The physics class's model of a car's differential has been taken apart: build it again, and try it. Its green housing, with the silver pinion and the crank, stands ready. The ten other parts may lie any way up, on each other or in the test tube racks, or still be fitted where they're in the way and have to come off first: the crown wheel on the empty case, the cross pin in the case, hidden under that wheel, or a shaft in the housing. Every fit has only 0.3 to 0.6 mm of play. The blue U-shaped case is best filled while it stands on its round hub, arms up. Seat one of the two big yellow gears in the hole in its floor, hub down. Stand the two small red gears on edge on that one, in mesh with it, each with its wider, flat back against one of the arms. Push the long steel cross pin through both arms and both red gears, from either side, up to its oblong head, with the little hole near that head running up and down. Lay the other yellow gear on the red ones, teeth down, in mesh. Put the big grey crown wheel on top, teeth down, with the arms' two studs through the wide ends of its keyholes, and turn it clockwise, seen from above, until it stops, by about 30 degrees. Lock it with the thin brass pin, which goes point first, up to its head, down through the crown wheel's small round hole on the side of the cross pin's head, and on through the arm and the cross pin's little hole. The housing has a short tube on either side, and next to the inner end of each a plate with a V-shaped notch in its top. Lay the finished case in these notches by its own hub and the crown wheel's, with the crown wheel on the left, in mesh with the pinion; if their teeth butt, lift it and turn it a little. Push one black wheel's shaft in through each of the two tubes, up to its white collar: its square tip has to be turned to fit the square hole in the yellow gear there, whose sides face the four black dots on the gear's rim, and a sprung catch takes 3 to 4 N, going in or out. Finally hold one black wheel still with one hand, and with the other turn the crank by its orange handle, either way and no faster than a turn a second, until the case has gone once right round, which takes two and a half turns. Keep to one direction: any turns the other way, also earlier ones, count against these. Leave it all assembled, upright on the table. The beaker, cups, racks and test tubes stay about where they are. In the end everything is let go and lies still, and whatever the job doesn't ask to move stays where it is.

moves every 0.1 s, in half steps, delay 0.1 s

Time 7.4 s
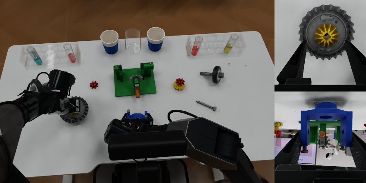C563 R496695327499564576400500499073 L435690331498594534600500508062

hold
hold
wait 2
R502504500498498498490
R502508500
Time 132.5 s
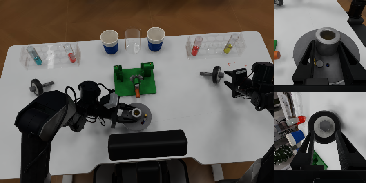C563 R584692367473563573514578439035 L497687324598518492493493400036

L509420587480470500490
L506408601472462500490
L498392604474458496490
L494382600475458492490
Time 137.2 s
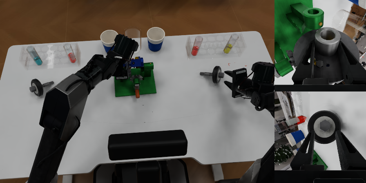C563 R584692367473563573514578439035 L483682376508578562491439579036

L500510498
L500514498
L500512498
L500512498
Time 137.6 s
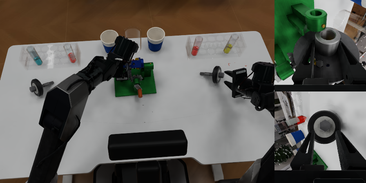C563 R584692367473563573514578439035 L483684376509578562491439579036

L500514498
L500514498
L500514498
L500514500
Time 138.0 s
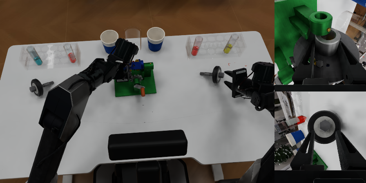C563 R584692367473563573514578439035 L483686376509578562491439579036

L500512498
L500512500
L500512500
L500510500
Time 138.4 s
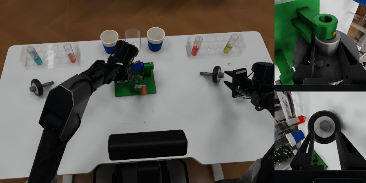C563 R584692367473563573514578439035 L483688376509578562491439579036

L500514498
L500516498
L498516500
L498514500
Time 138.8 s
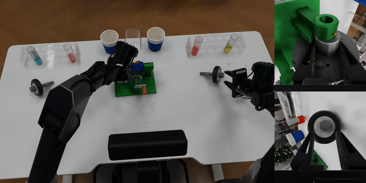C563 R584692367473563573514578439035 L483688376509577563491438578036

L498514500
L498514500
L498514498
L498514498
L498514500
L498512500
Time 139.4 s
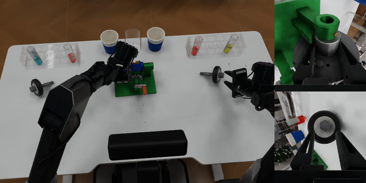C563 R584692367473563573514578439035 L484689376509577563491438578036

L500508500
L500500500
hold
hold
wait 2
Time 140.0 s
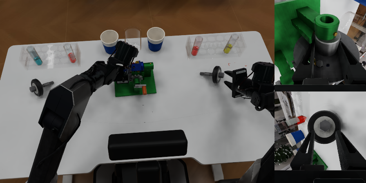C563 R584692367473563573514578439035 L484689376509578562491438578036

L500500500500500500514
L500500500500500500510
L500500500500500500508
L500502496
L500504496
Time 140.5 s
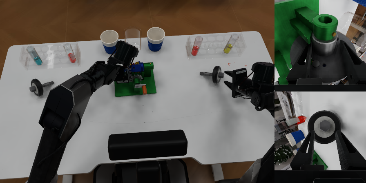C563 R584692367473563573514578439035 L483689376509577563491438578045

L500504496
L500504496
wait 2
R495508510500494504500
R490518519497488510500
R492526525497492508500
R494526524498496504500
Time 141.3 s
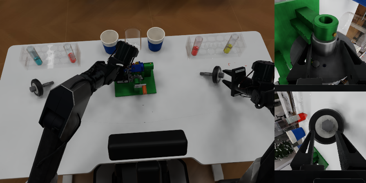C563 R582693369467561572513578439035 L483689376509577563491438578045

R493518517
R495512514
R495506508
R496504504
